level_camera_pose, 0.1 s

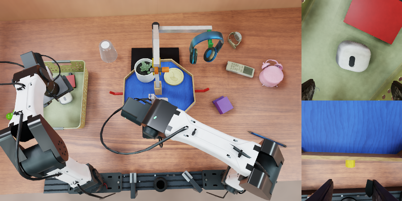R 22 730 139, 5 99 10, 100 -6 2, 41. L -374 803 295, -10 98 15, 82 0 57, 80. Camera 895, -1 95 32, 100 1 0
R505683285505599510600494502041 L407701324490598515582500557080

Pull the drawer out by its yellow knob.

R505690285506599509600494501040 L406710325492598516591500542080
